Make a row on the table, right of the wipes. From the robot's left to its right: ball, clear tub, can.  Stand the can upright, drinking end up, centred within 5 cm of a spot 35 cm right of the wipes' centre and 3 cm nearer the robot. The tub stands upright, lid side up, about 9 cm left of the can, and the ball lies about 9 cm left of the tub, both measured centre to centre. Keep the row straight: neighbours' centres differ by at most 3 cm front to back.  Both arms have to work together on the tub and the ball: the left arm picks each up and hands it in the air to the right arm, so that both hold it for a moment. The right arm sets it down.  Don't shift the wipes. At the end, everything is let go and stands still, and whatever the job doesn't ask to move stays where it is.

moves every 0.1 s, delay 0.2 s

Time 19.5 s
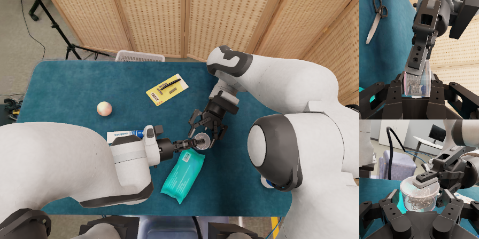C569 R520683298454524414414466537068e559584272 L522681299592527527532406487034e444555240

R500500500500500500460
R499500500500500500460
R499500500500500500460
R499500500500500500460
hold
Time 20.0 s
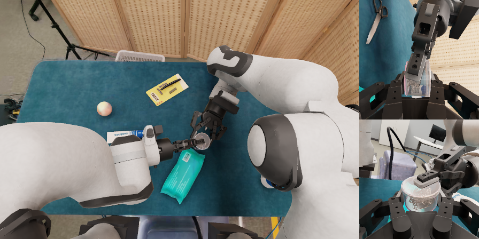C569 R520683298454524414413466537052e559584272 L522681299592527527532406487034e444555240

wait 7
L501500500500501500527
L501500500500501500527
L501500500500501500527
L498502501499500500520
R502500500 L497502501499499500510
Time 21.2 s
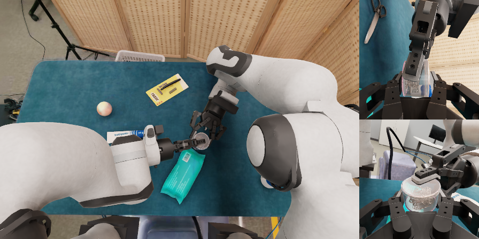C569 R520683298454524414413466537052e558584272 L522680299593527526531406486042e444555240

L498501501
hold
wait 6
L492498498
L485495496
L474491492
